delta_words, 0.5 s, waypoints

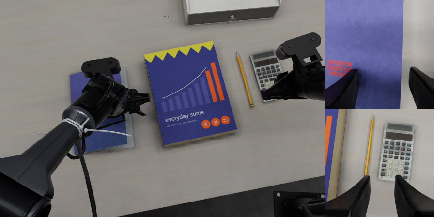R 265 738 256, -13 92 38, 95 0 33, 27. L -111 834 224, -2 98 18, 99 -1 16, 60. Camera 892, 0 97 25, 100 0 0

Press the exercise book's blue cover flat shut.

R right 0 tipaway 0 open 1 L right 17 down 34 away 4 tipaway 1 cw 1 tipright 3 open 1
